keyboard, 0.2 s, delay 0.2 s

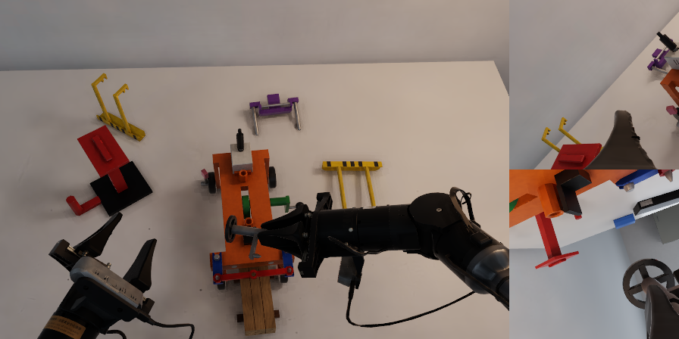R 21 602 273, -90 41 13, -27 -31 -91, 12. L -165 571 259, 32 14 94, 68 65 -33, 52. Camera 813, 0 84 54, 100 0 0

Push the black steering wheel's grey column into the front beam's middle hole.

R> a2 s3 x12 L> d7 f3 s6 i5 e3 j5 z3
